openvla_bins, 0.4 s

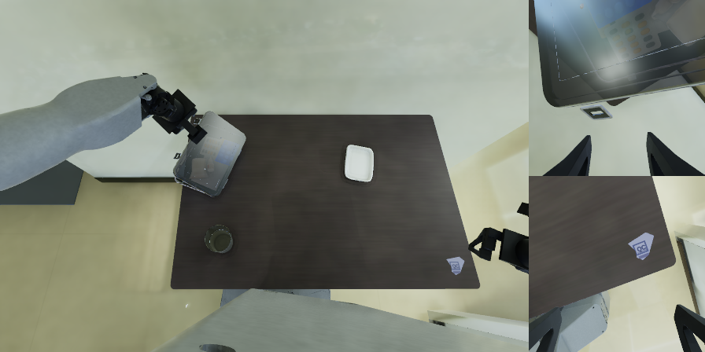R 526 179 599, 3 29 96, 92 35 -14, 89. L -230 -165 770, 8 4 100, -69 73 2, 43. Base. Head 8 69. Camera 826, 0 -37 -93

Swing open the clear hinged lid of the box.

128 128 128 128 128 128 252 126 138 122 143 177 158 142 128 128 128 128 128
